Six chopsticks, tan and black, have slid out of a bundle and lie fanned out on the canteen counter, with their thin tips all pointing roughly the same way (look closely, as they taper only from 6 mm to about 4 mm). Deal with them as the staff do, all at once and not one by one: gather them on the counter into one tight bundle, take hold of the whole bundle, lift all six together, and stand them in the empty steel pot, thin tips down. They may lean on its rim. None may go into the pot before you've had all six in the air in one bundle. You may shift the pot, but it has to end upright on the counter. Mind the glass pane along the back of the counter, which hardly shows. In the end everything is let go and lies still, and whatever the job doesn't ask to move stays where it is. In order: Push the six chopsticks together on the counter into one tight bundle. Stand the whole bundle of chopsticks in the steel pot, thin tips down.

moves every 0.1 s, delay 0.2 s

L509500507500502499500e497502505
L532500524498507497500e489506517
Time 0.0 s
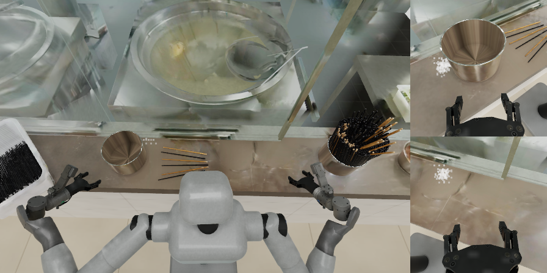C558 R615754359472558577593496537073e601748243 L372757354540558571587500452073e394725243

L562499541496514495500e479509534
L586494547494519496500e474509548
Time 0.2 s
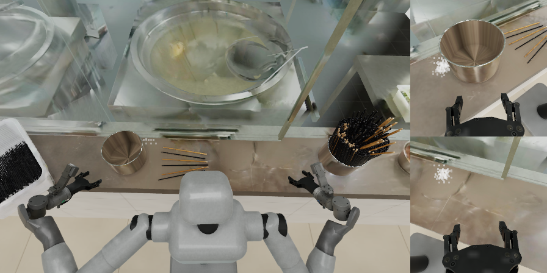C558 R615754359472558577593496537073e601748243 L375757356542558570587498450073e393725245

L596490541492521500500e474503555
L593487528492522505500e477495557
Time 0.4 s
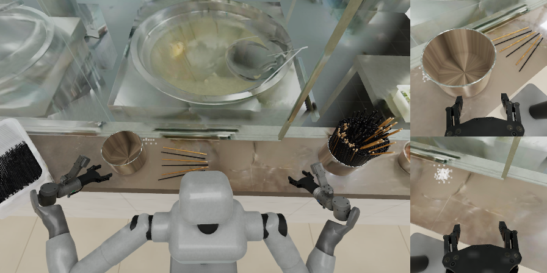C558 R615754359472558577593496537073e601748243 L393756368554560560579491439073e387727255

L579489514493519508500e483489552
L558492504494514509500e489487540
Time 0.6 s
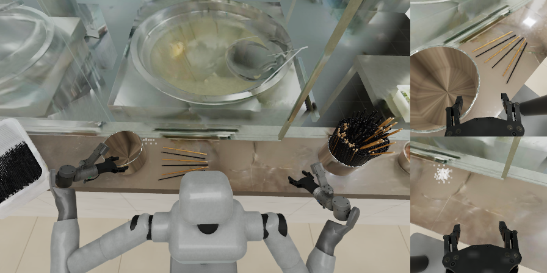C558 R615754359472558577593496537073e601748243 L408755374559563550571488431073e383727263

L535496500496508507500e494489525
L514498500499503503500e498495510
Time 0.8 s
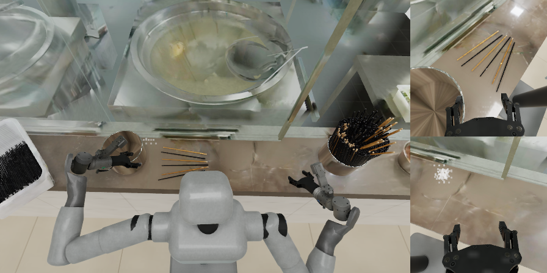C558 R615754359472558577593496537073e601748243 L423753376561569539563488423073e380725273

L503499500
hold
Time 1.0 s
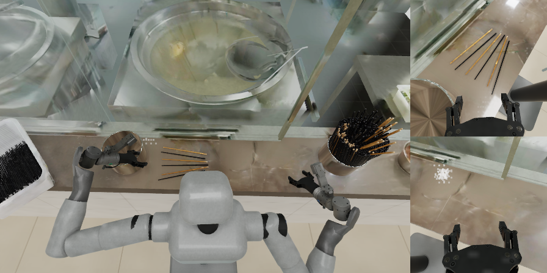C558 R615754359472558577593496537073e601748243 L429752376559573535560489421073e379723277

hold
hold
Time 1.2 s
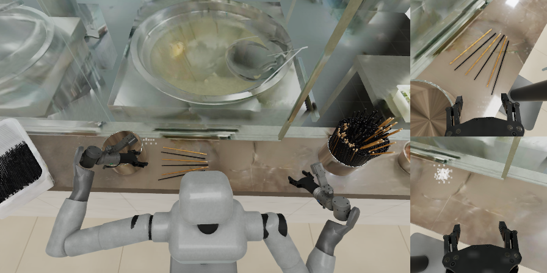C558 R615754359472558577593496537073e601748243 L429752376559572535560489421073e378723278

L501500500e500500500
L501502500e500501500
L502504501e500502501
L503506501e500504501
L504507502e501505501
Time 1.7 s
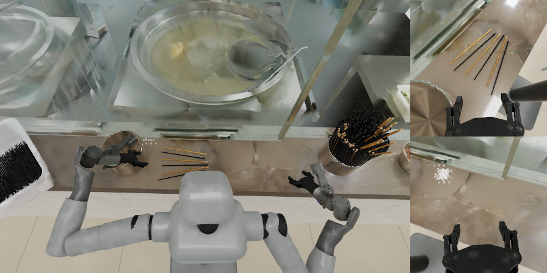C558 R615754359472558577593496537073e601748243 L429753377560572535560489421073e379723278

L505508502e501507502
L506510502500500499500e501508502
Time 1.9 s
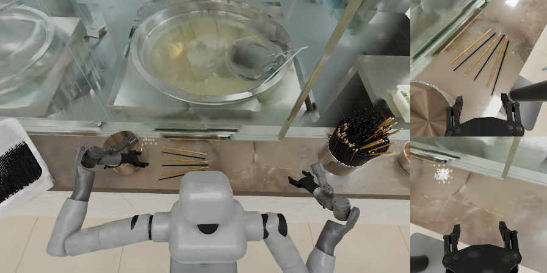C558 R615754359472558577593496537073e601748243 L430754377560573535560489421073e379724278

L508511503e501508503
L511512504500501498500e501509505
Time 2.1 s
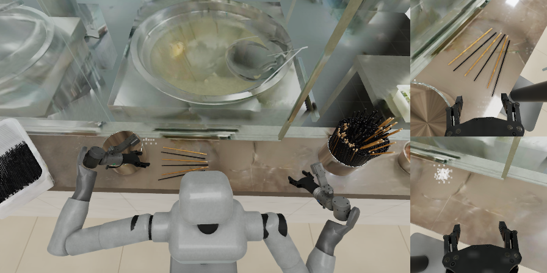C558 R615754359472558577593496537073e601748243 L431756378560572534560489421073e379725279

L513512503e501510506
L514513504500501498500e502510507
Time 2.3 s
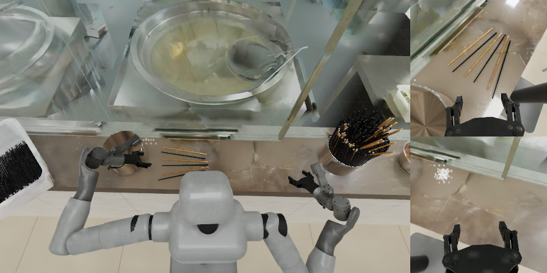C558 R615754359472558577593496537073e601748243 L432758378560572534560488421073e379727280

L517513504500502499500e502510509
L519513504500503499500e502511511
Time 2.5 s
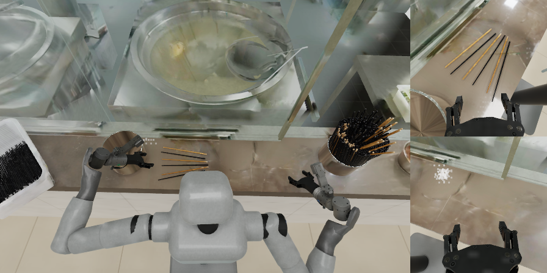C558 R615754359472558577593496537073e601748243 L435762379561571534559487420073e379729281

L521513504500503499500e502511512
L524513504501504499500e502510513
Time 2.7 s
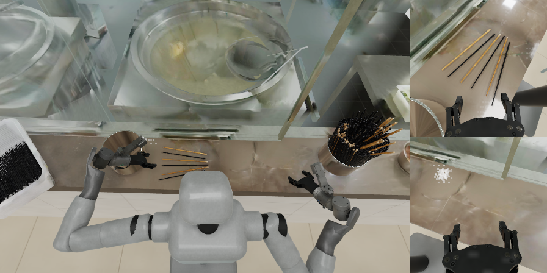C558 R615754359472558577593496537073e601748243 L439765380562571532557487419073e379731283

L526513503501505500500e503509514
L527513502501505501500e503508516
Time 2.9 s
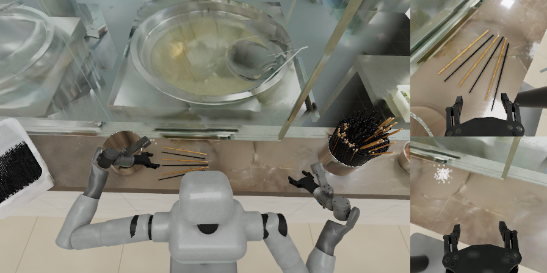C558 R615754359472558577593496537073e601748243 L444768381564571531555487418073e380733286

L528512502501505501500e503507517
L529512501501506501500e503506518
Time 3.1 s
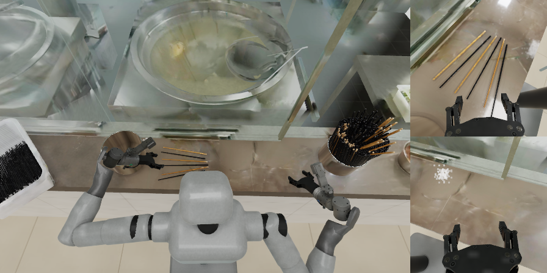C558 R615754359472558577593496537073e601748243 L449771382564571529552487416073e380735289

L529512501501507502500e503504519
L529511500502507502500e503503520
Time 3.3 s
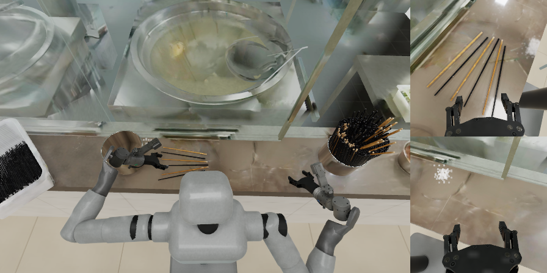C558 R615754359472558577593496537073e601748243 L453773382564572528550488414073e381735292

L528510499502507503500e503501519
L527511498502507504500e504499520
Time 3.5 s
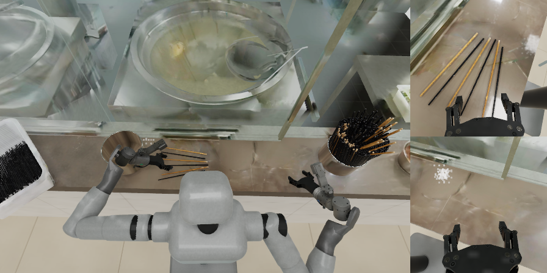C558 R615754359472558577593496537073e601748243 L460776383564573525546490412073e381736297

L525511497503507504500e503497520
L522511496503507505500e503496519
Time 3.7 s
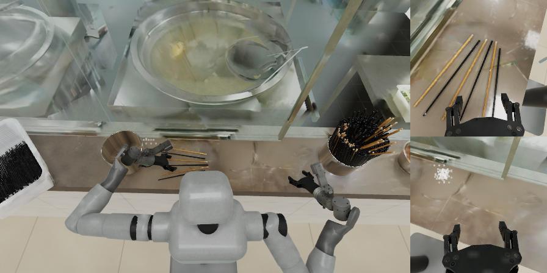C558 R615754359472558577593496537073e601748243 L465779383563574523542492409073e382736301

L520511496502507506500e504494520
L518511496502507506500e504493520
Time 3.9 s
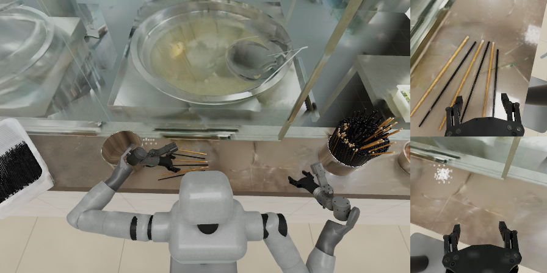C558 R615754359472558577593496537073e601748243 L468781382562576521539495408073e382735304

L514510496503507506500e503491518
L511510497503507506500e503490516
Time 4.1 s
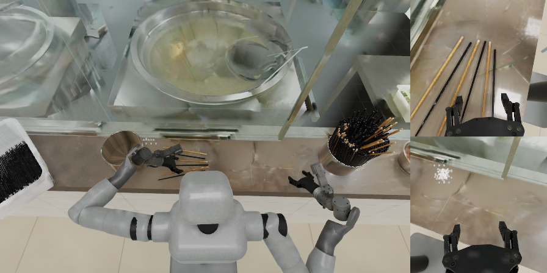C558 R615754359472558577593496537073e601748243 L473784382559579519533498406073e383733308

L509510497503506507500e503489516
L506510498503505507500e503489514
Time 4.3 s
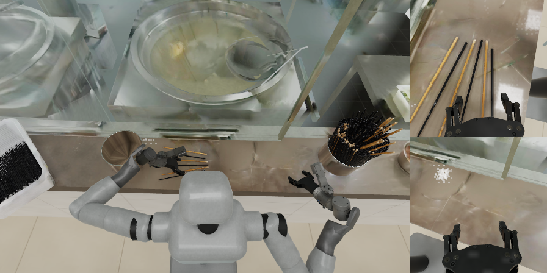C558 R615754359472558577593496537073e601748243 L474786381557580518530500405073e383732311

L504510497503505506500e502489512
L502509498503504506500e502489511
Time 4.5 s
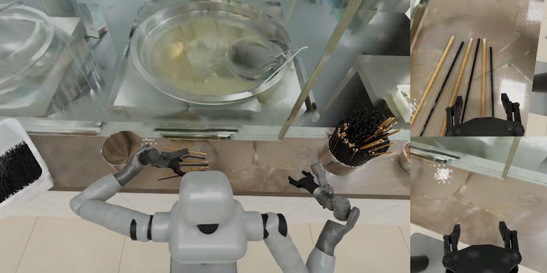C558 R615754359472558577593496537073e601748243 L476788380552584517526504403073e384729315

L500508498503504506500e502489510
L499507499502504506500e502490509
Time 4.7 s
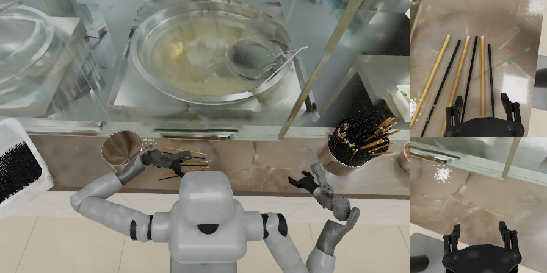C558 R615754359472558577593496537073e601748243 L476791380549586518523507403073e384727317

L498506499502503505500e502491508
L498505500502502504500e501492505
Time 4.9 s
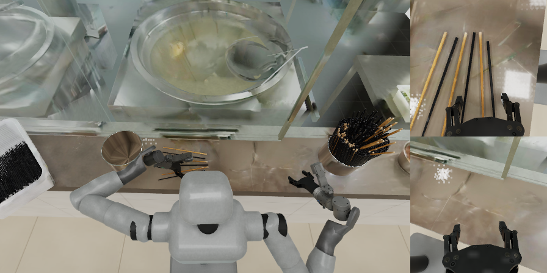C558 R615754359472558577593496537073e601748243 L475792380545587517520509402073e384725318

L498504499501502503500e501494504
L500502499e501496503
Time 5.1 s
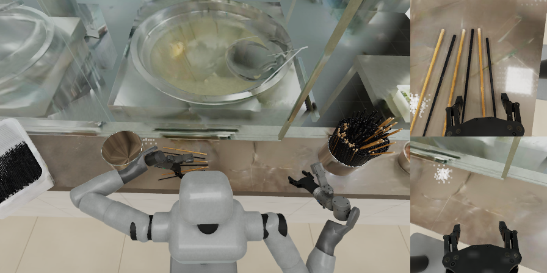C558 R615754359472558577593496537073e601748243 L475793380543588518519511402073e384724319

L501501500501501501500e501497502
Le501499502
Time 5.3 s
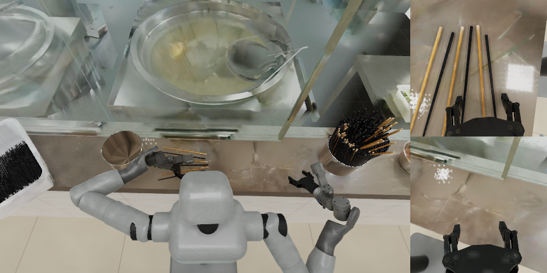C558 R615754359472558577593496537073e601748243 L474794380542589518518511402073e385722320

hold
hold
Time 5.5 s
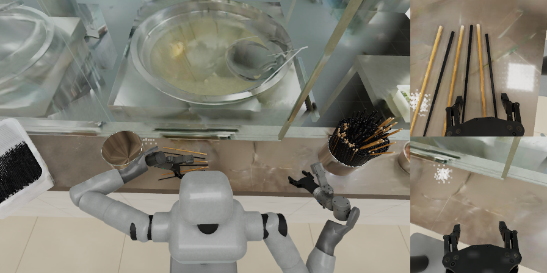C558 R615754359472558577593496537073e601748243 L474794380541589519518512402073e385722320

hold
hold
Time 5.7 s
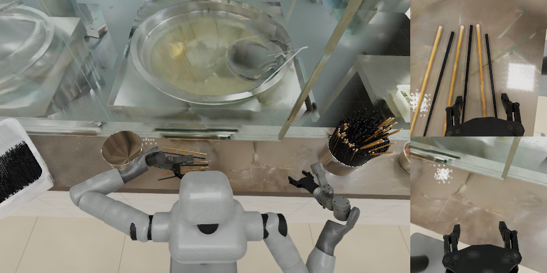C558 R615754359472558577593496537073e601748243 L474794380541589518517512402073e385722320

hold
hold
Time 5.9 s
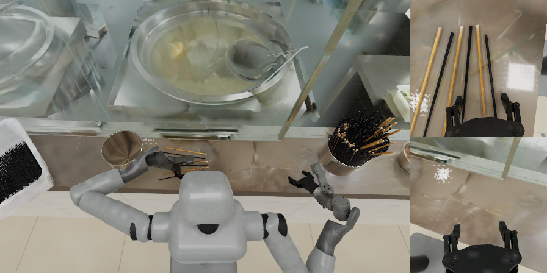C558 R615754359472558577593496537073e601748243 L474794380541589519517512402073e385722320

hold
L500502500
L500504500
L499505499
L499504499
L499504500
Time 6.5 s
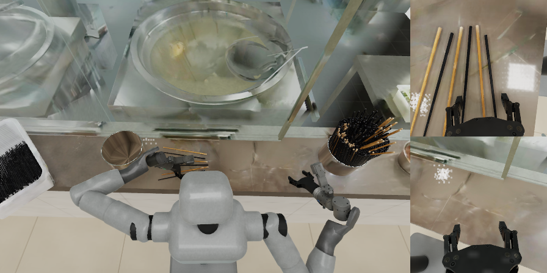C558 R615754359472558577593496537073e601748243 L475795380541589518517512402073e385722320

L499505500
L499506500
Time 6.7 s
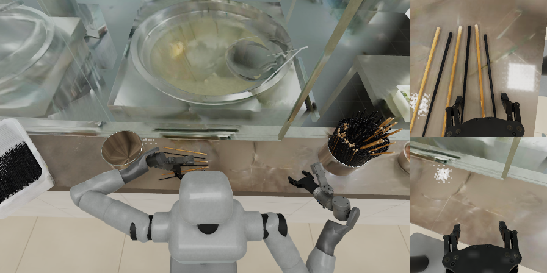C558 R615754359472558577593496537073e601748243 L474795380541589519517512402073e385722320

L499505500
L499504500
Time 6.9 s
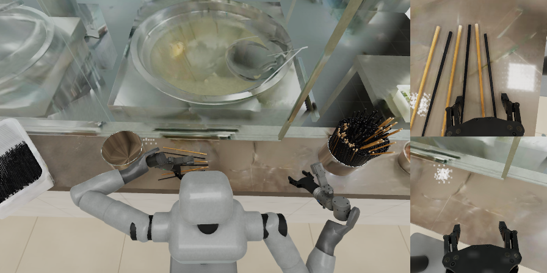C558 R615754359472558577593496537073e601748243 L474796380541589519517512402073e385723320

L499505500
L499506500
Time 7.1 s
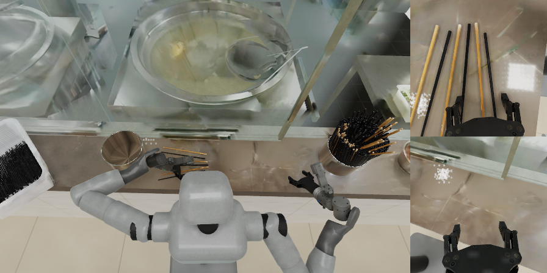C558 R615754359472558577593496537073e601748243 L474797380541589519517512402073e385723320

L499506499
L498506499
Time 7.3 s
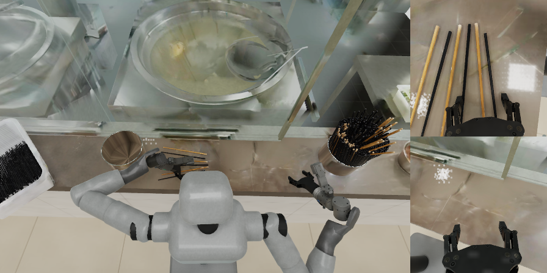C558 R615754359472558577593496537073e601748243 L475797380542589519517513402073e385723320

L497506498
L497506498
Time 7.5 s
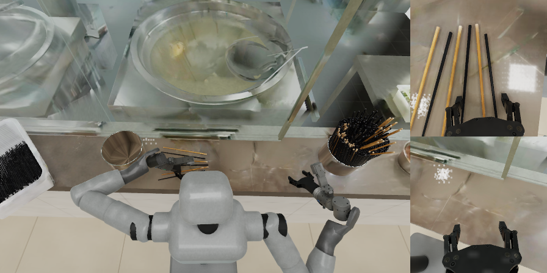C558 R615754359472558577593496537073e601748243 L475797380542589519517513402073e385723321

L497506498
L497506498
L497506498
L497506498
L497506498
L497506498
L497506498
L497506498
L497506498
L497506498
L497503498
L497499498
L498500503499501502500
L500500509499503503500
L501500513500503503500
